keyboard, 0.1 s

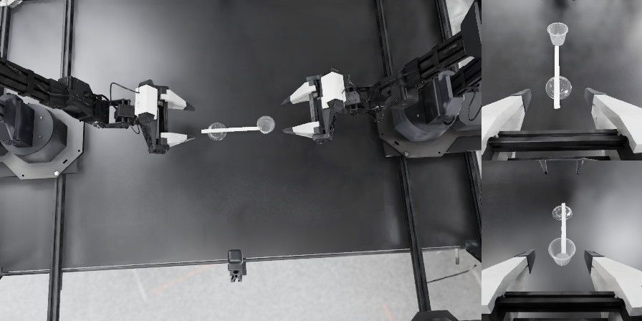R 105 891 320, -92 39 -5, -6 0 100, 59. L -127 897 308, 89 46 5, 6 1 -100, 64. Camera 971, -1 97 24, 100 1 0

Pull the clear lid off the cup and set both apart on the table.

-
